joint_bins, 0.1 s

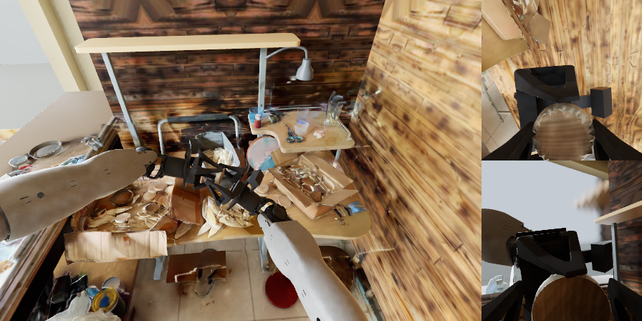R joints -21 -1 26 73 -33 21 48, 649 135 270, 32 78 53, 93 -37 -1, 71. L joints 78 50 -99 -75 124 54 42, 652 130 267, -4 -98 -21, -17 -20 96, 49. Torso joints -345. Base. Camera 154 58 733, 77 1 -64, 0 -100 -1

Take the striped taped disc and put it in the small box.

128 127 128 128 128 129 126 182 128 128 128 128 128 128 128 117 128 128 128 128
